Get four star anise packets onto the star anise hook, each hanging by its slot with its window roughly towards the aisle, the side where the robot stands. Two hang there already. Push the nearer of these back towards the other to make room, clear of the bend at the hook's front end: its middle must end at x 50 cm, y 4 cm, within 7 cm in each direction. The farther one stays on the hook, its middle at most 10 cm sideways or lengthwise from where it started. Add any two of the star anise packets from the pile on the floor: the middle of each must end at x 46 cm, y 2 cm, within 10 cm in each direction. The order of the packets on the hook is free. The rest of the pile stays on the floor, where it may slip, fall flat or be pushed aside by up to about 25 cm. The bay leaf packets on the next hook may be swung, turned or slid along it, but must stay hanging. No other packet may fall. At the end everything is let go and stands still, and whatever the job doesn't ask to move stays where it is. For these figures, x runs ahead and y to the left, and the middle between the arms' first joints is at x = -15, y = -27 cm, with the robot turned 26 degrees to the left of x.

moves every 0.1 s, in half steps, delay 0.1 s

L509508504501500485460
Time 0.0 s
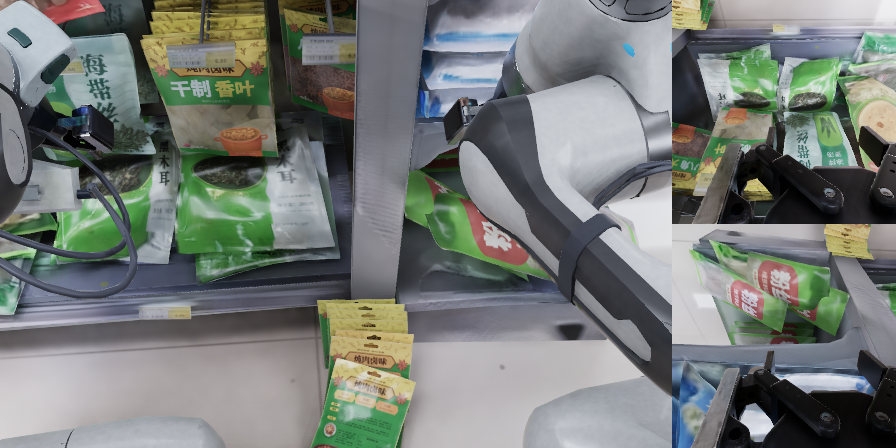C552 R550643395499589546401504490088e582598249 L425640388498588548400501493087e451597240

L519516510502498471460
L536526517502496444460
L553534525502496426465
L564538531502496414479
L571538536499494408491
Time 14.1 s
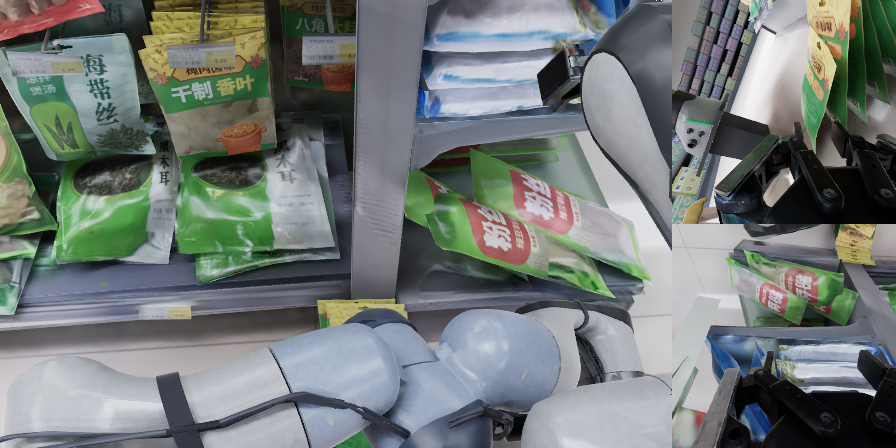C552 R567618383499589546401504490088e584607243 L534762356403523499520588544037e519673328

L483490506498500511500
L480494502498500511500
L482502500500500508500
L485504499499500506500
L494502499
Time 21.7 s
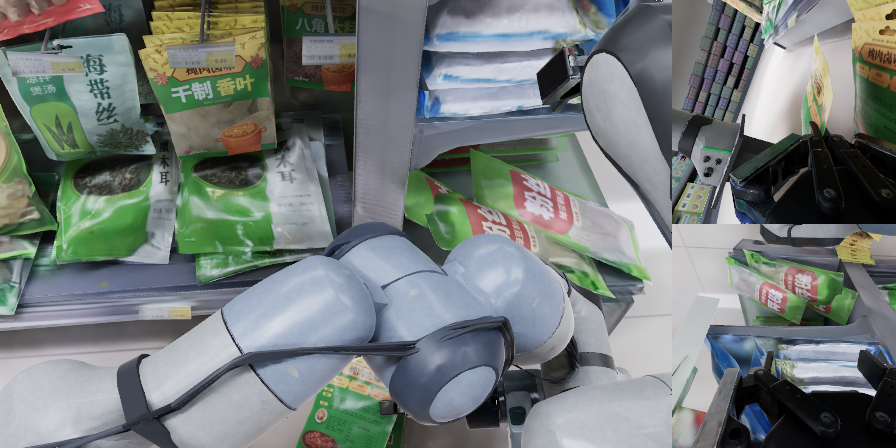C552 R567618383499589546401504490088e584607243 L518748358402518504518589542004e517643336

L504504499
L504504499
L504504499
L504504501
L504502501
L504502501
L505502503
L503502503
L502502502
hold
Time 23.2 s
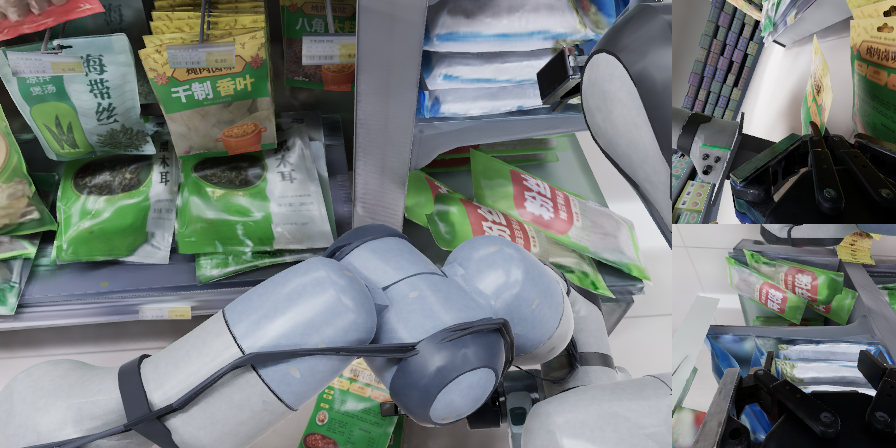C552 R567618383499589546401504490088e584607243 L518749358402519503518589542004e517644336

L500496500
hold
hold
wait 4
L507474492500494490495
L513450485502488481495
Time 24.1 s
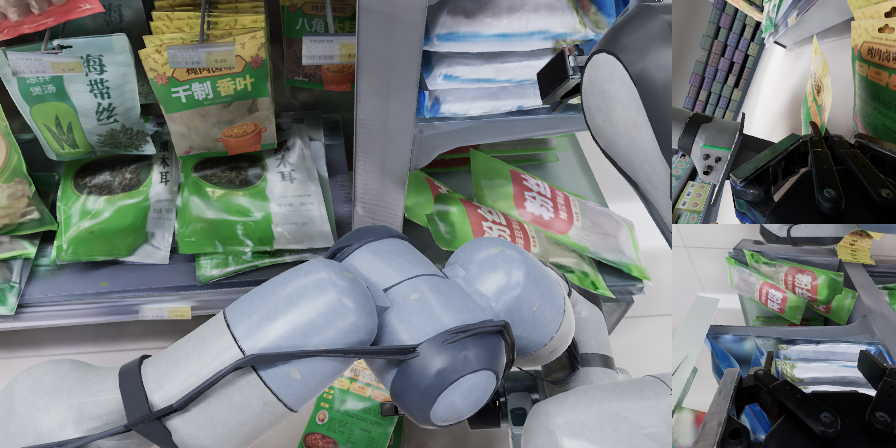C552 R567618383499589546401504490088e584607243 L519749358402518503518589542004e517642336

L514406470507474466495
L510372459510464453495
L492342442516452443495
L469326433520444440495
L445328424524434442495
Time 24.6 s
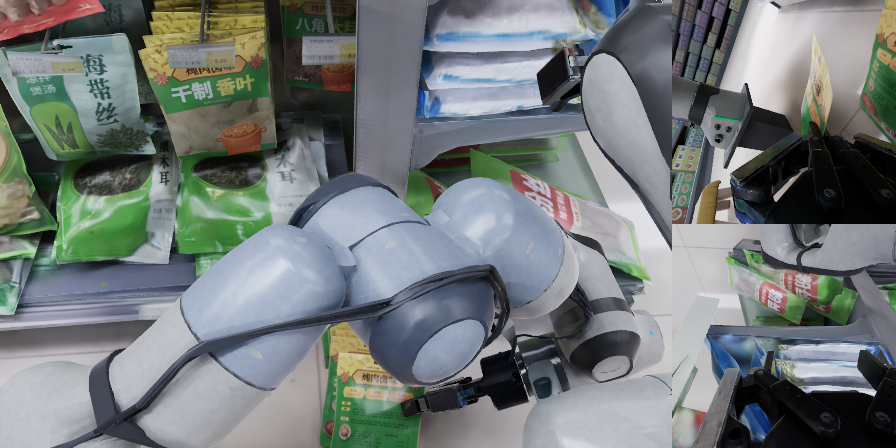C552 R567618383499589546401504490088e584607243 L525736352407535487525584548004e512627338

L425342420527428445495
L413366421531422452495
L408388424532416460495
L408410434532412469495
L412428443529410475495
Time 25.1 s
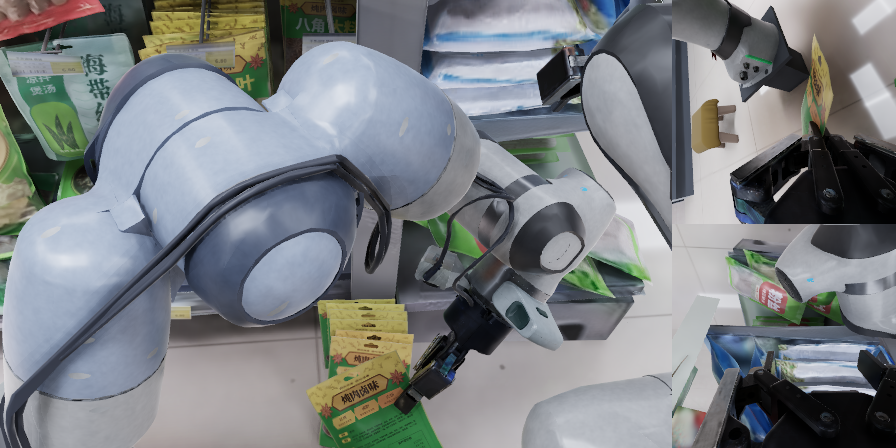C552 R567618383499589546401504490088e584607243 L521706340439565455521569569004e481586329

L417442459527408482495
L422452470524404489495
L427458483520402496495
L431464492516402499495
L435466502511402504495
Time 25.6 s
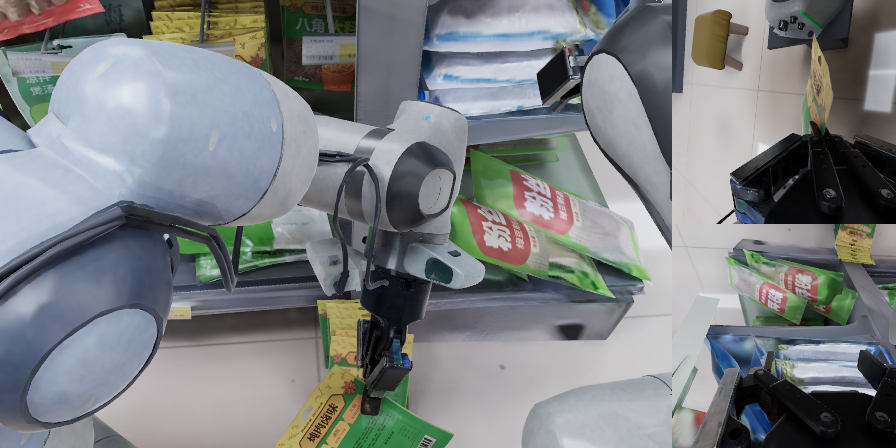C552 R567618383499589546401504490088e584607243 L510692333479575437482561578004e455572306

L439468509506400509495
L440466517501400512495
L441464521497400515495
L442460523489402517495
L442458523485402517495
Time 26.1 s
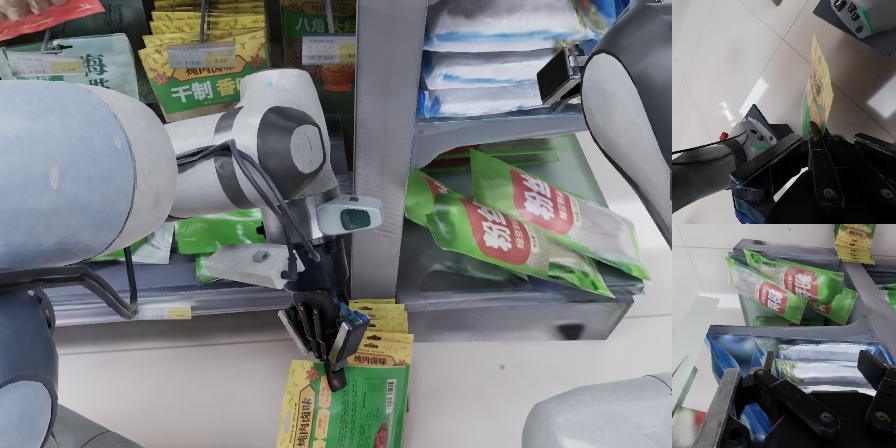C552 R567618383499589546401504490088e584607243 L500683337520574435434559547004e441572289

L442456527481404518495e492524397
L443456531480404521495e503526401
L442456533476404522495
L442456535474404522495
L443460537472406522495
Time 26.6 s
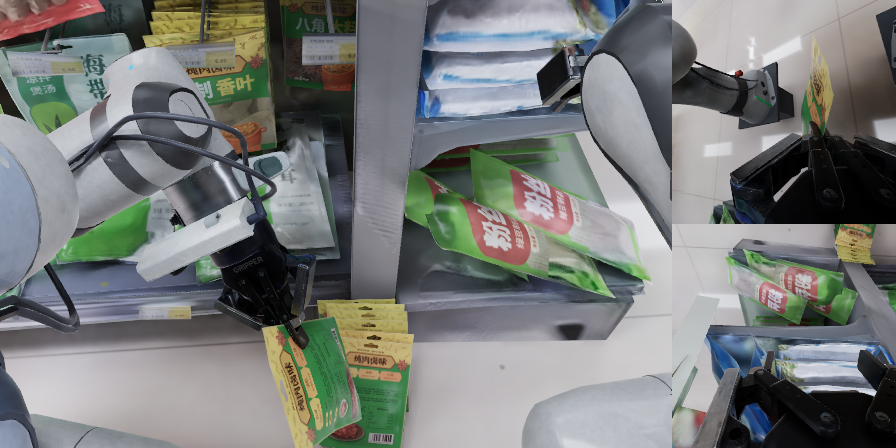C552 R567618383499589546401504490088e584607243 L491673346549568446416553491004e439575277

L445462539472406522495
L447468540470406521495
L450470542470406521495
L451476545469404519495
L452480551467404519495
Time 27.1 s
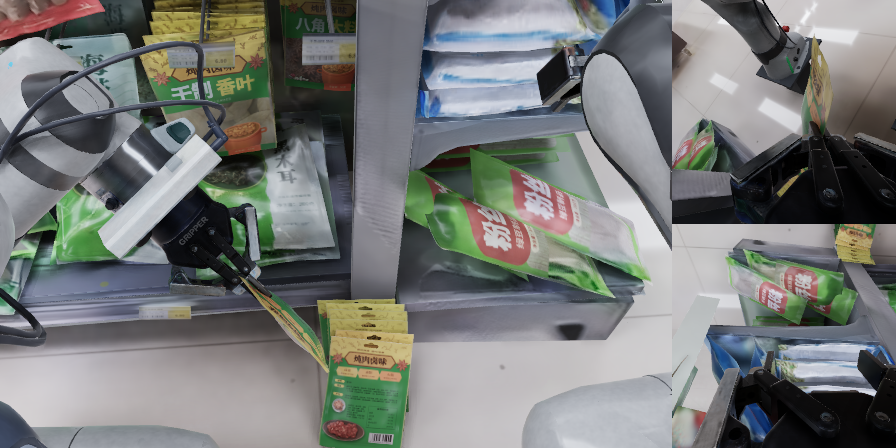C552 R567618383499589546401504490088e584607243 L481664357567566466432536436004e443577268

L455486559467404519495
L458492569469404519495
L463498576469404517495
L464504581468402515495
L469508584468402513495
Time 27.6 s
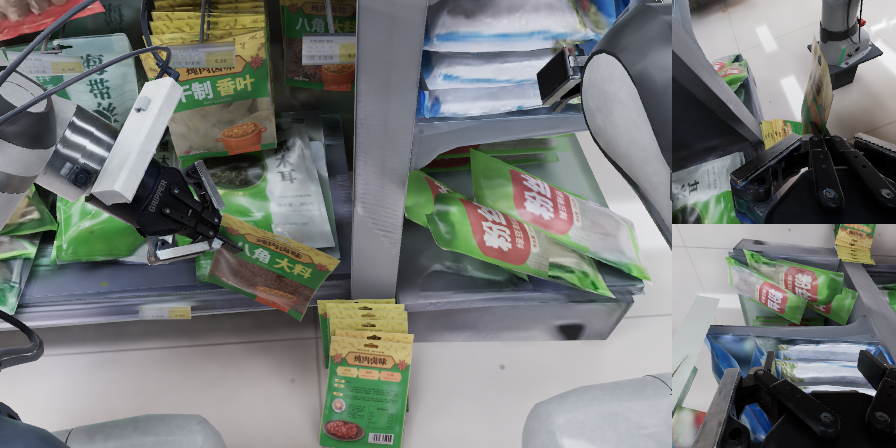C552 R567618383499589546401504490088e584607243 L474658370575566493479514403004e450580264

L470510586468404511495
L475512585469408507495
L477512583470412504495
L482514578474418502495
L485516573475424499495
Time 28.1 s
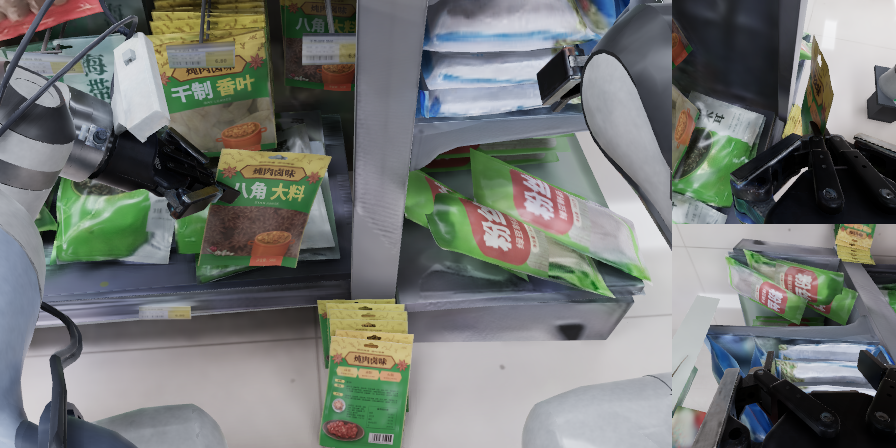C552 R567618383499589546401504490088e584607243 L471657389570568520534492406004e457580264

L489518564477430499495
L490520559479436496495
L493522553483446498495
L495524550485454497495
L500524549488468501495
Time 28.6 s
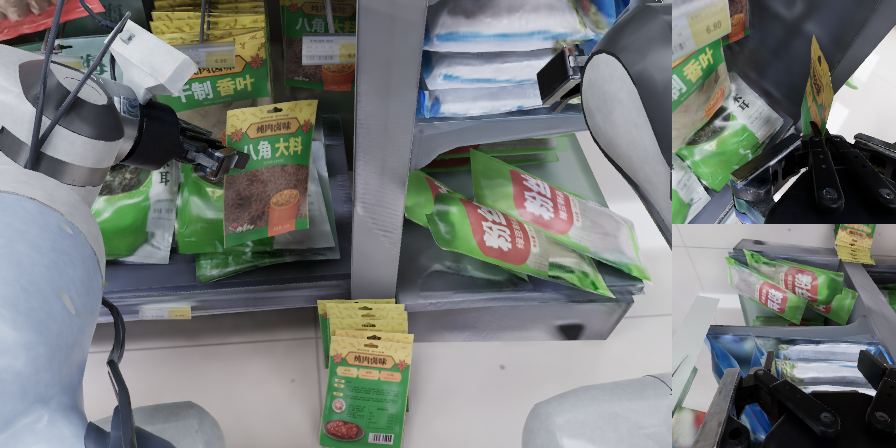C552 R567618383499589546401504490088e584607243 L474656401564568537565479427004e461580266

L507524552493478504495e516486544
L512518557495486505495e509480553
L517514562495490505495
L517510562495492505495
L515508562497492505495
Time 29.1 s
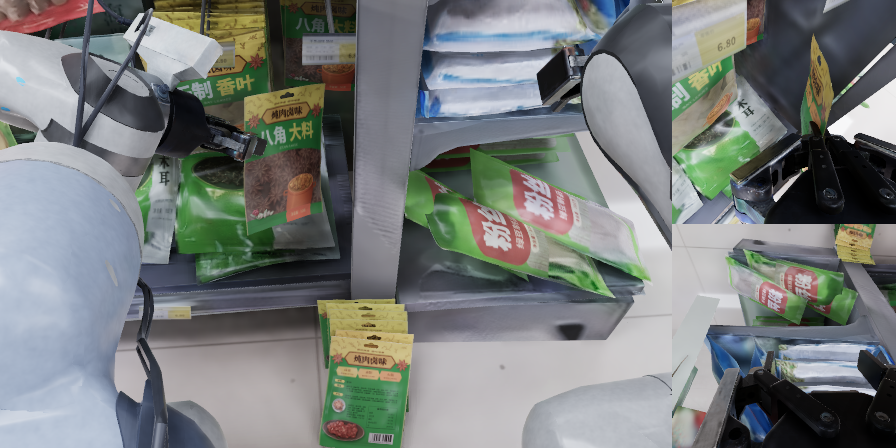C552 R567618383499589546401504490088e584607243 L479657409561568540571476433004e462578270

L515506558497492503495
L513506552497492503495
L512502546497494505495
L511500543499494504495
L510494537499492504495
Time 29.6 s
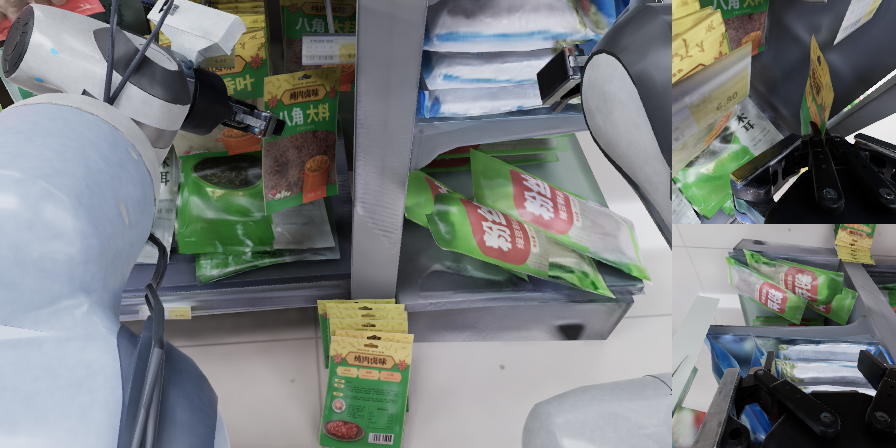C552 R567618383499589546401504490088e584607243 L485656416561569540571475434004e460576278

L509490533499492504495
L508488527499492504495
L507486525499492504495
L507492515499492504495
L506498507501492504495
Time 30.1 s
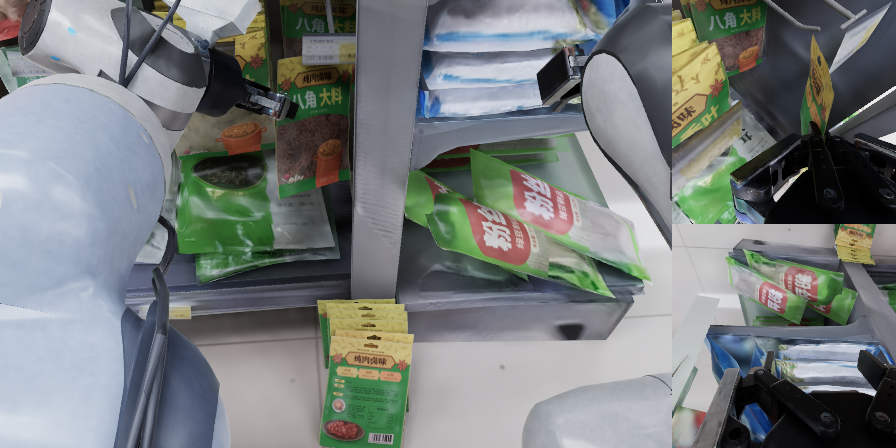C552 R567618383499589546401504490088e584607243 L489653420561568540571475434004e460575280

L508504498504490501495
L510504492507490496495
L513508495511488496495
L509514496513488495495
L504516499516488497495
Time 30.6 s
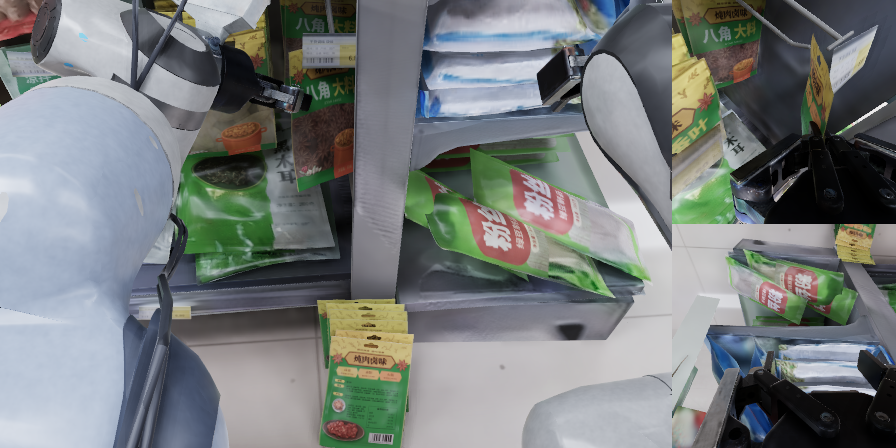C552 R567618383499589546401504490088e584607243 L494651421564563543571472435004e460575280

L502516502514490497495
L499516504512490499495
L497516507511492502495
L493518508507492503495
L491522508505494505495
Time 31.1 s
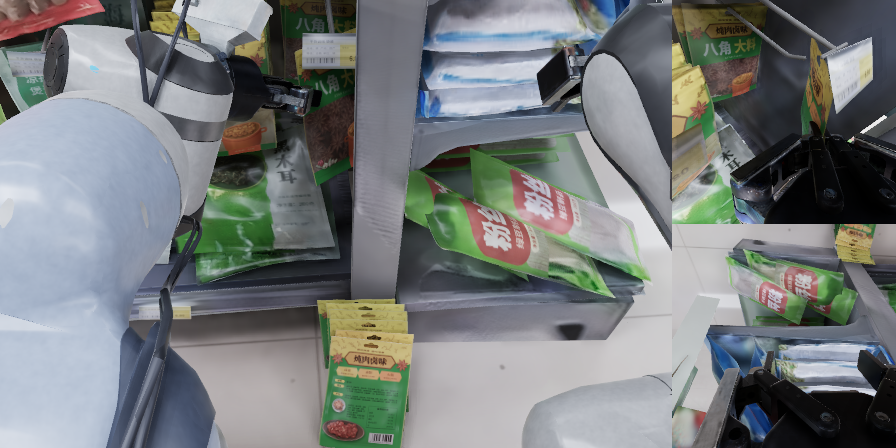C552 R567618383499589546401504490088e584607243 L496650423566555551572472436004e460575279

L489522506503494505495
L489524504501496506495
L490524502502496508495
L490522500502496508495
L490520500502496508495
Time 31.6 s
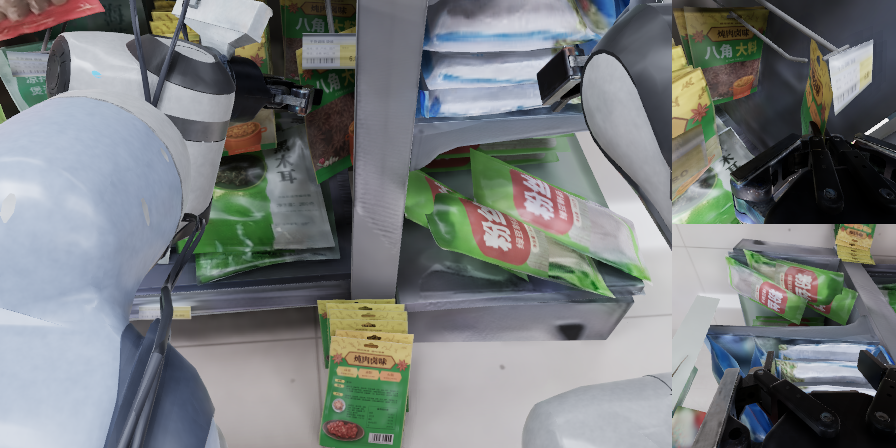C552 R567618383499589546401504490088e584607243 L497650423566554552572473436004e459575280

L490520500502496508495
L490518500499496506495
L491514498
L494508499
L496502499
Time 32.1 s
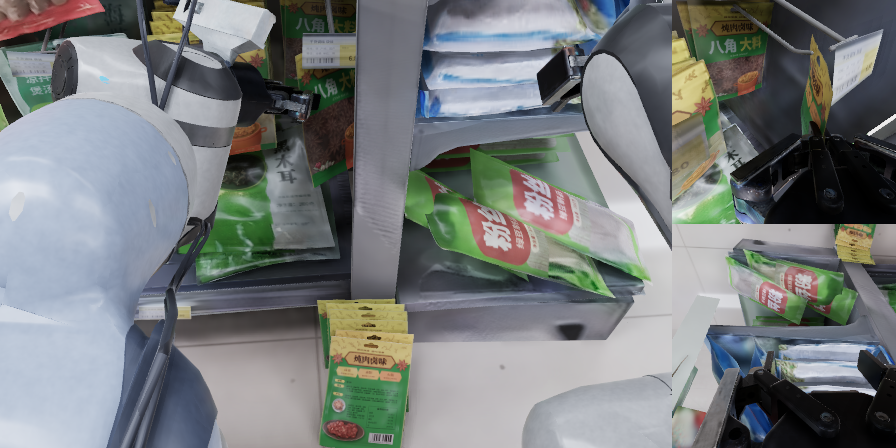C552 R567618383499589546401504490088e584607243 L496653424564556553574475437004e460575280

hold
hold
hold
L500496502503502497495
L501492504505504497495
L501492506503504497495
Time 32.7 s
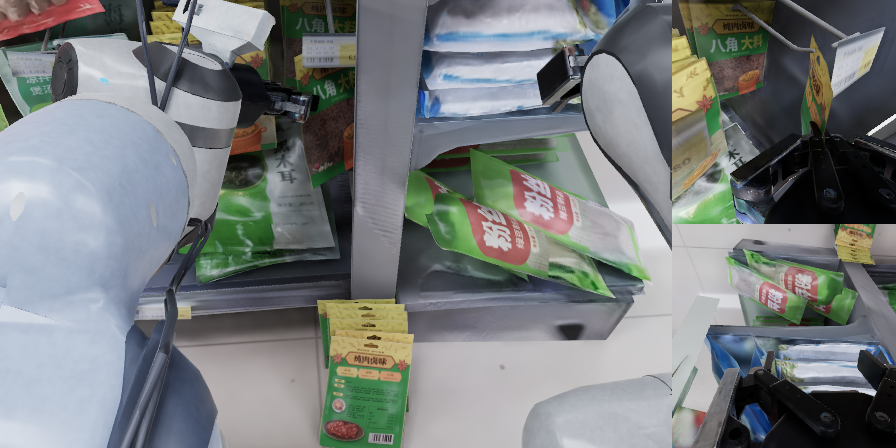C552 R567618383499589546401504490088e584607243 L495653424564556553574476437004e460575280

L499494506
L500496508
L500496510502500498495
L499496515
L498496517500496500495
L498498519
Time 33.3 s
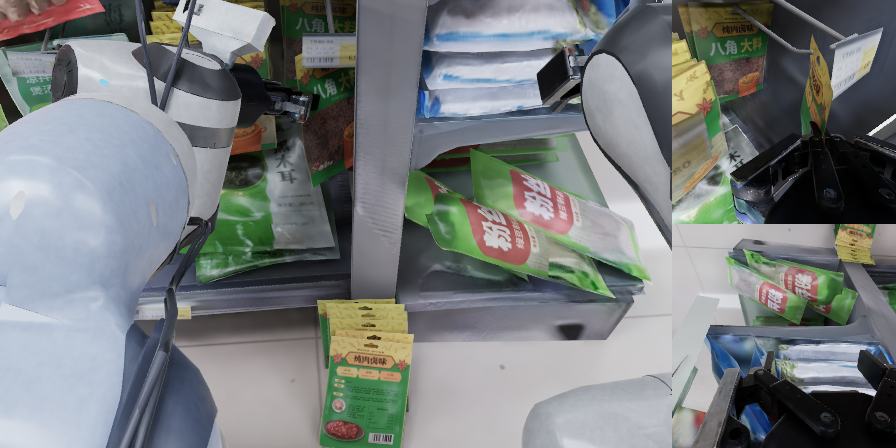C552 R567618383499589546401504490088e584607243 L495653424564555554574476437004e460575280

L498498521500492500495
L503498522500492500495
L501500524500492500495
L501500524498492500495
L501500524498492500495
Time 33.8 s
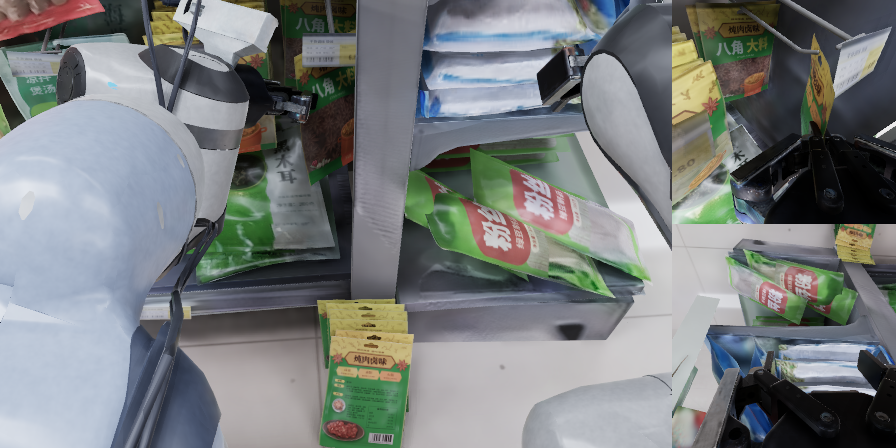C552 R567618383499589546401504490088e584607243 L495653425561556556576479439004e460575280

L501500524498490500495
L503500524498488498495
L504500526496486501495
L505500525496486501495
L508502527498484502495
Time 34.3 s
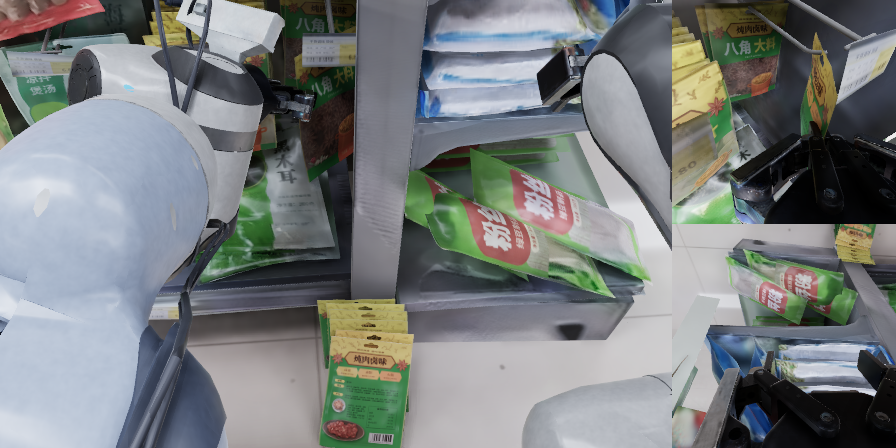C552 R567618383499589546401504490088e584607243 L495654427556557560580481443004e461575281

L508502529503482503495
L510502528505482503495
L509500531509486502495
L507500531513490501495
L505500534515492503495
